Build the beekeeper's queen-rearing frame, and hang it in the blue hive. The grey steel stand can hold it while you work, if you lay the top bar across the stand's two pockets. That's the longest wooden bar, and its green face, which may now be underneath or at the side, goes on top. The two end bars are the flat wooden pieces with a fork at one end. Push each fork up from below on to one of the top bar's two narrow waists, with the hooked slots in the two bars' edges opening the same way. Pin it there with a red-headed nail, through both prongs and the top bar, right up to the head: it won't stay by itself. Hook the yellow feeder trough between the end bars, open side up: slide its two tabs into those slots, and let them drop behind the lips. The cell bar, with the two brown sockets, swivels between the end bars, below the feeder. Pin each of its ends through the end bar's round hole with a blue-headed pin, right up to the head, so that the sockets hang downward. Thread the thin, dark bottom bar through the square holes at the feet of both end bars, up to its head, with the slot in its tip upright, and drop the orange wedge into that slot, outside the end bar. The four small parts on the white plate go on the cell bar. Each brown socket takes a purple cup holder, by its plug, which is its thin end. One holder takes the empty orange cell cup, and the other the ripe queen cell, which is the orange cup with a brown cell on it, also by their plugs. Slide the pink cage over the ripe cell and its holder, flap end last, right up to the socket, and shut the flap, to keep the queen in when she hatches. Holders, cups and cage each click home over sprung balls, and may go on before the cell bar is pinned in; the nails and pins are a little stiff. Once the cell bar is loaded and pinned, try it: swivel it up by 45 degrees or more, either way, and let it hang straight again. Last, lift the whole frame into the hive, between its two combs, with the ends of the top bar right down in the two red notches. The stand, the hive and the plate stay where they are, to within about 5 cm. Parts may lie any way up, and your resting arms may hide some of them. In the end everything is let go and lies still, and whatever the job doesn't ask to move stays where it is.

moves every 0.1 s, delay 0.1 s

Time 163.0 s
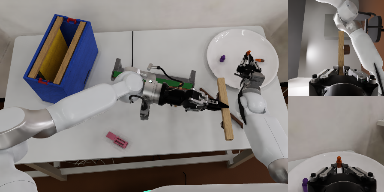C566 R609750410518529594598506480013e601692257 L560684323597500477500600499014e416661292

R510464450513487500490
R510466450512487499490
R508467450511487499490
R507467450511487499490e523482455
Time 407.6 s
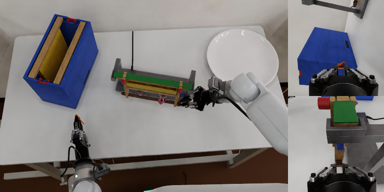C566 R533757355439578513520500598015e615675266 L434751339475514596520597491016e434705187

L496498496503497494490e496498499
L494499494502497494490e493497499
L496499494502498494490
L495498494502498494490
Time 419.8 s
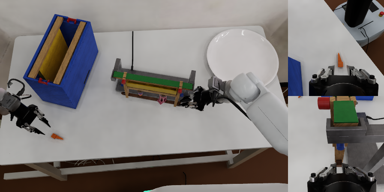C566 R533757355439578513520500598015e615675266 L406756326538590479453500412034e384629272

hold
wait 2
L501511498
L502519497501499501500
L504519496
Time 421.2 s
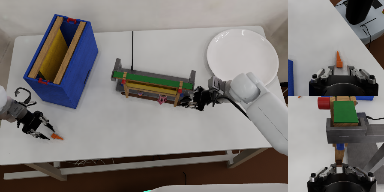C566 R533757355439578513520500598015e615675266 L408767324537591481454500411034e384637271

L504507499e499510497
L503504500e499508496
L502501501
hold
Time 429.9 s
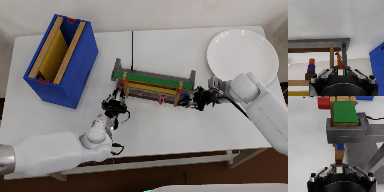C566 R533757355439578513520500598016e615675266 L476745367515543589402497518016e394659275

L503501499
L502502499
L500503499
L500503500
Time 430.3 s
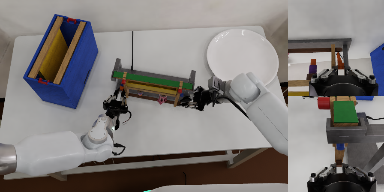C566 R533757355439578513520500598016e615675266 L477745367515543589402497518016e394659276

L500504500
L500505500
L500506499
L500506499
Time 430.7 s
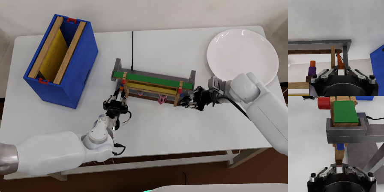C566 R533757355439578513520500598016e615675266 L477747368514543589402497517016e395660276

L500506499
L500506499
L501504499
L500502499
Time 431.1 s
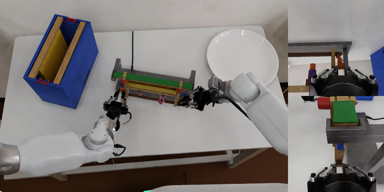C566 R533757356439578513520500598016e615675266 L477749368515543589402497518016e396661276

hold
hold
L500501499500500500514
L500501499500500500507
L500501500500500500505
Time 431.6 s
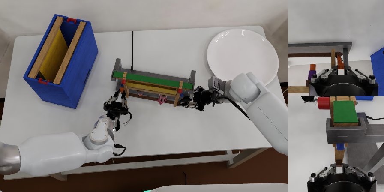C566 R534757356439578513520500598016e615675266 L477749368514543589402497517020e396661276

L502500499
L502500499
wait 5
L502498500
L503496501
L503496501
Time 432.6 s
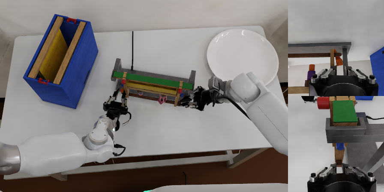C566 R534757356439578513520500598016e615675266 L477749368514543589402497517022e396661276

L503497500
L503497500
L502497501
L503497501
L503497501
L502497501
L502497501
L502497501500500500478
L502497501500500500478
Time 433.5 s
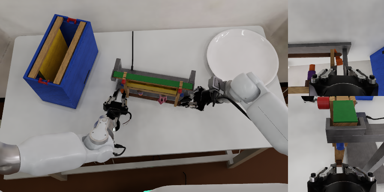C566 R534757356439578513520500598016e615675266 L477749367514544589402497517017e396661276

L499498502501499500488
L494501502
L495502501
L497502501
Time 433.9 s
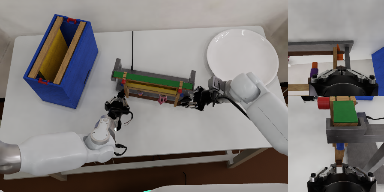C566 R534757356439578513520500598016e615675266 L478748368515543589402497518000e396661276

L498501500
hold
hold
hold
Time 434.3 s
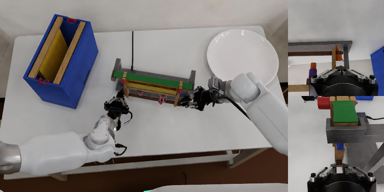C566 R534757356439578513520500598016e615675266 L477748368514543589401497517000e396661276

L502500500
L505500499
L505501499
L503503500
L501504500
L501504500
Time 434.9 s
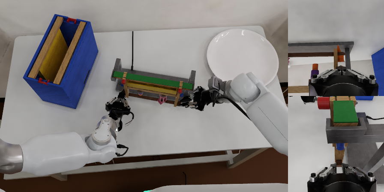C566 R534757356439578513520500598016e615675266 L479749367514543589401497517000e397662277

L501504500
L501504501
L501504500
L500504500
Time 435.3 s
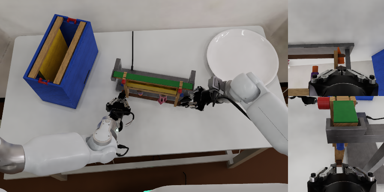C566 R534757356439578513520500598016e615675266 L479750368514543589401497517000e398663277

L500504500
L501504500
L501503500
L501502499
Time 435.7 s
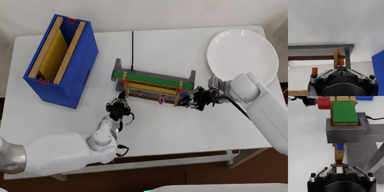C566 R534757356439578513520500598016e615675266 L479751368514543589401497517000e398663277

L501502499
L501502499
L501502499
L501502499
L500500500
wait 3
R500500500500500500514
R500500500500500500509
R500500500500500500507
hold
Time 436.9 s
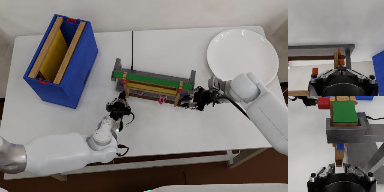C566 R534757356439578513520500598024e615675266 L479751368514543589402497517000e398663277

hold
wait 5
R501499500 L499495497
R501498500 L498490494
R502498500 L495487487
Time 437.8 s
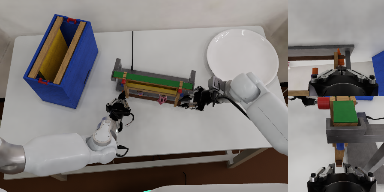C566 R533757355439578513520500598024e615675266 L479751367514543589402497517000e397663276

R503498500 L493485482
R503497500 L493484475498498498540
R503496500 L495480472496496495540
R503496500 L503477472492493492532e486495486
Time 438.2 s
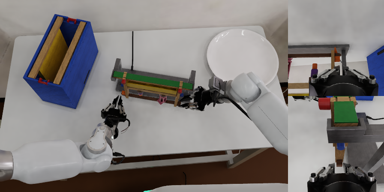C566 R534757355439578512520500598024e615675266 L475746358512545588401498515018e392659273

R503497500 L508476473488491491512e490497489
R503497500 L514473474488491490500
R503497500 L513474474489490490500
R503497500 L512474475489490490500
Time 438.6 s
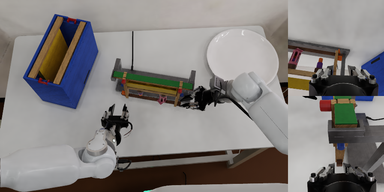C566 R534756355439578512520500598024e616675265 L477739346507559580401511500040e388657268

R503496500 L512474475489491490500
R503496500 L510473476489490490500
R504497501 L511474476488490490500
R503497501 L511474477489490490500
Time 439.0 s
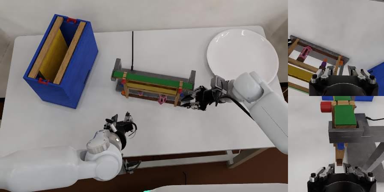C566 R535755355439578512520500598024e617674265 L480731334504573568405523481040e387656268

R503496500 L510474478489490490500
R503496500 L510476480489490490500
R504497500 L509476486490490491500
R503497500 L510479494489490491500
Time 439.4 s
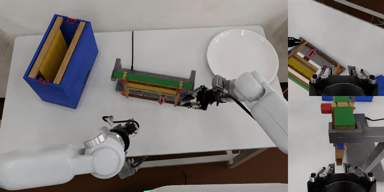C566 R536754355439578512520500598024e617674265 L484723324506584554413530462040e387655269

R503497500 L512480500489490491500
R503497500 L510483511489489491500
R503497500 L509486518489488491500e506489513
R503496500 L508488526489487491500e507487515
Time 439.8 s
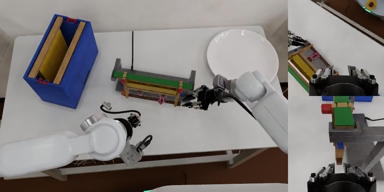C566 R537753355439578512520500598024e618673265 L489718322511592538424533444040e389654272

R503496500 L508489530489488492500
R504497501 L508491532489488492500
R503497501 L509490532489488492500
R503496500 L508491531488488491500e511489515
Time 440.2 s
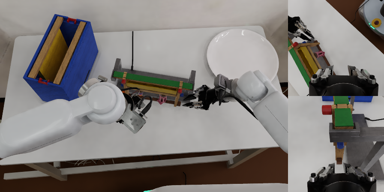C566 R537752355439578512520500598024e618673264 L493714333519596522440529426040e393652278

R503496500 L509491531488488491500e510486515
R503497500 L505492534489488493500
R503497500 L509492531488488492500
R503497500 L508492531487488492500
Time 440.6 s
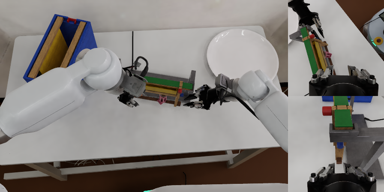C566 R538751354439578512520500598024e619672264 L497711342529595510454523414040e398649283

R504497500 L508492530487488492500e514489515
R503497500 L504496520493492495500e505483510
R502497501 L500496520495493497500
R502497500 L504496516492493495500
